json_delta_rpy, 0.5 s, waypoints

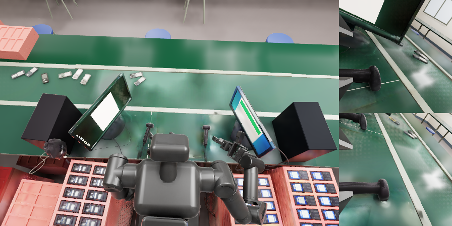R 334 -312 172, 65 53 -54, 9 -76 -64, 62. L 345 127 154, 76 50 -40, 2 -65 -76, 60. Camera -138 -12 1441, 46 2 -89, 5 -100 0

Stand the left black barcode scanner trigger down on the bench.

{"right": {"position": {"x": 0.1, "y": 0.0, "z": 0.0}, "grip": 0.59}, "left": {"position": {"x": -13.6, "y": 5.6, "z": 18.0}, "rotation": {"roll": -9.3, "pitch": 1.2, "yaw": 0.2}, "grip": 0.58}}
